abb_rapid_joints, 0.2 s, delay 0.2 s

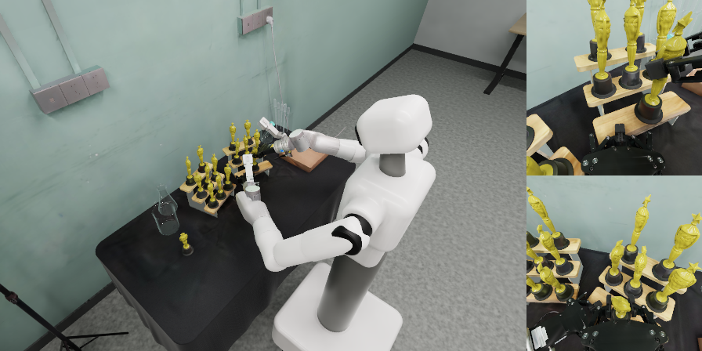R joints 39 28 -42 -94 65 44 -37, 613 -107 180, 82 21 -54, 25 -97 0, 29. L joints -41 12 53 -60 -38 13 -4, 627 -50 71, 71 -60 -37, -64 -77 0, 0. Camera -118 752 1115, 45 -57 -69, -78 -62 0
T_ROB_R: MoveAbsJ [39.1,27.5,-42.2,-94.0,65.4,44.3,-36.6], vmax, fine, tool0;
T_ROB_R: g_MoveTo 28.5;
T_ROB_L: MoveAbsJ [-40.6,12.3,53.3,-60.5,-38.2,13.4,-4.5], vmax, fine, tool0;
T_ROB_L: g_MoveTo 0.0;

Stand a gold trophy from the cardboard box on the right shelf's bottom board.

T_ROB_R: MoveAbsJ [39.2,27.4,-43.7,-91.0,63.4,41.7,-33.7], vmax, fine, tool0;
T_ROB_R: g_MoveTo 0.0;
T_ROB_L: MoveAbsJ [-40.4,12.3,53.4,-60.4,-38.3,13.6,-4.5], vmax, fine, tool0;
